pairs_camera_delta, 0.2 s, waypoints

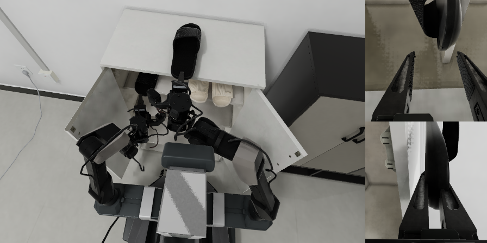R -3 -153 698, 7 -88 47, -1 -47 -88, 10. L -180 -96 925, -9 -87 49, -1 50 87, 45. Camera 576, 2 -46 -89

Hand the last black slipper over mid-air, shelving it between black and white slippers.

R: position x=+15 y=-9 z=-22 rotation rx=+0.3 ry=-4.7 rz=-7.7 grip=-10 | L: position x=+2 y=+6 z=-24 rotation rx=+0.1 ry=+5.5 rz=+7.3 grip=+1
